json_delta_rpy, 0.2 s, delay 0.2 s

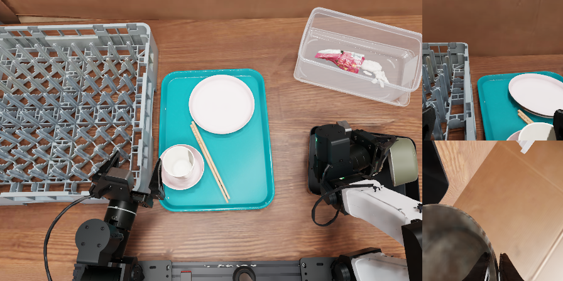R 285 -360 132, 41 -91 -11, 53 14 83, 6. L 240 207 174, 97 -22 -8, -22 -98 5, 88. Camera 65 39 788, 33 2 -94, -2 -100 -2

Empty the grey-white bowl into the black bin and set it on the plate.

{"right": {"position": {"x": -1.3, "y": -1.6, "z": 13.9}, "rotation": {"roll": 7.3, "pitch": -0.6, "yaw": 0.2}, "grip": 0.00}, "left": {"position": {"x": -3.0, "y": -2.3, "z": -0.2}, "rotation": {"roll": -1.4, "pitch": 3.8, "yaw": 0.8}, "grip": 0.94}}
